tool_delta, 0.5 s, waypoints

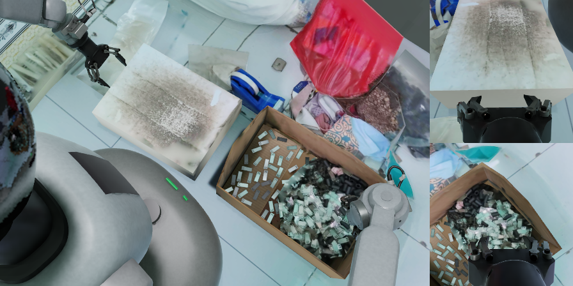R 353 1153 114, 7 100 2, 27 0 -96, 69. L -304 1261 571, 51 80 -32, -53 -1 -85, 85. Camera 1355, 0 96 27, 100 0 0

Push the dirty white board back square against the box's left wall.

R500500500500500500501 L557500533499504501499
